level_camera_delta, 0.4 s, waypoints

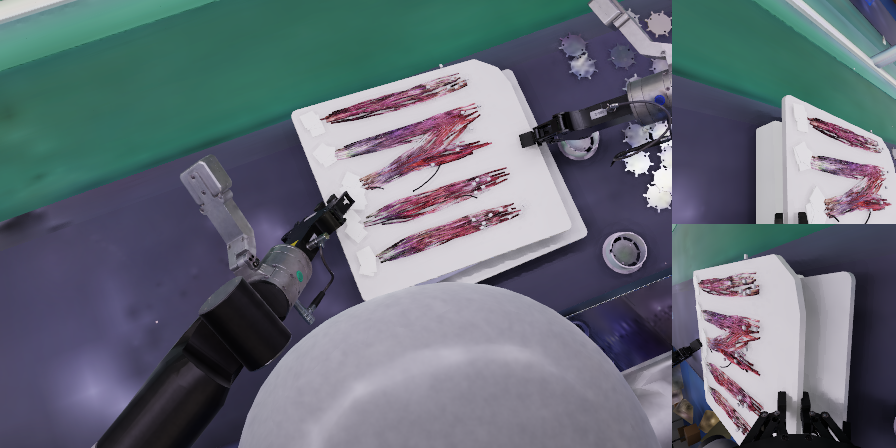R 260 987 368, -78 62 -10, 59 78 21, 13. L -11 979 271, 31 67 68, 72 -63 29, 14. Camera 1065, 0 97 25, 100 0 0

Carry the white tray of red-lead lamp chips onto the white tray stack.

R497501499500500501519 L505504499500501498517
